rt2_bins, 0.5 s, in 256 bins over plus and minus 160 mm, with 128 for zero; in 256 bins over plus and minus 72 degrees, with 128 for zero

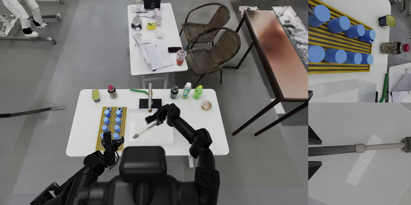R 507 -66 43, 1 22 -97, 86 50 13, 28. L 364 232 116, 78 8 -62, 12 -99 1, 106. Camera -7 -29 1252, 49 -1 -87, -1 -100 1

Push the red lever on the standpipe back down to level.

0 146 117 146 174 154 85 255 128 128 128 128 128 128 1
